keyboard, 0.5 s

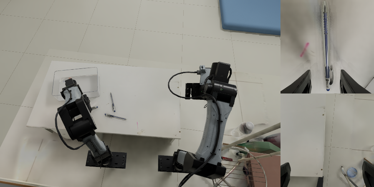R 269 681 366, 2 88 48, 100 -1 -3, 98. L -300 959 393, 7 100 5, -36 -2 93, 41. Camera 1258, 1 89 46, 100 -1 0

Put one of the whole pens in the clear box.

L> d1
